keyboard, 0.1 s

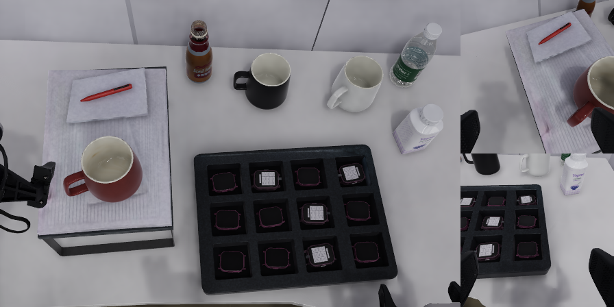R 325 743 114, -2 52 85, 100 -1 3, 100. L -267 641 272, 10 75 66, 97 7 -22, 100. Camera 933, 5 91 41, 100 -6 0

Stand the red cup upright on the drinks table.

L> d10 r1 w1 i1 e4 l1
